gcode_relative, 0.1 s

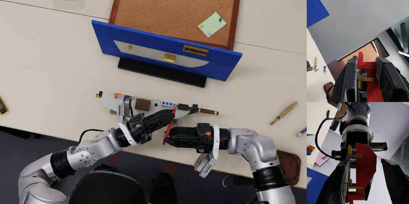R 208 -67 200, -14 99 -4, -52 -4 86, 41. L 255 -59 215, 54 -79 28, -50 -4 86, 21. Camera 82 -54 940, 26 5 -96, 20 -98 0

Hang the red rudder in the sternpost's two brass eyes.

T1 G91 G1 X-0.2 Y0.2 Z-1.4 A-0.4 B-0.4 C0.3 S36.1
T2 G91 G1 X0.0 Y0.0 Z0.0 A0.0 B0.0 C0.0 S0.0
